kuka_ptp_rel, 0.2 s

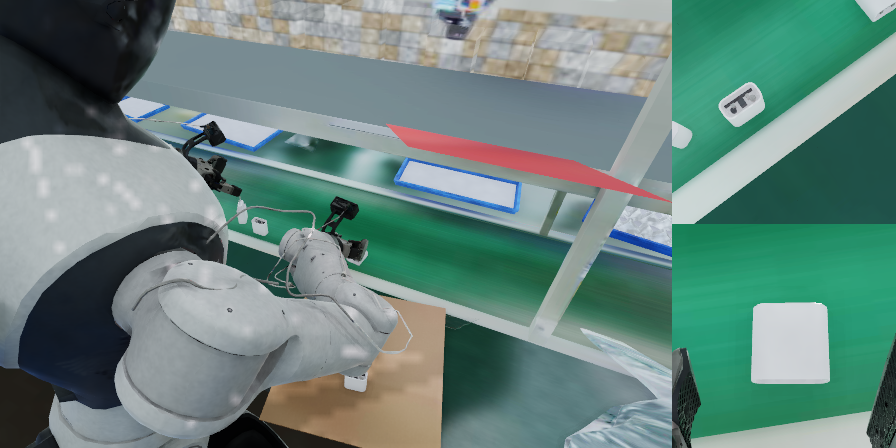R joints -33 -87 0 -63 -14 51 3, 542 78 80, 83 18 -53, 22 -98 1, 76. L joints 109 -80 -123 -134 50 -28 -60, 359 346 245, 80 -22 -56, -26 -97 1, 120. Camera -59 -474 821, 54 55 -64, 72 -70 0

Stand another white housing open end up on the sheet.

R: PTP_REL {A1 -0.39, A2 -2.48, A3 -0.84, A4 5.09, A5 -0.91, A6 -1.27, A7 -0.71}
R: GRIP(77.2)
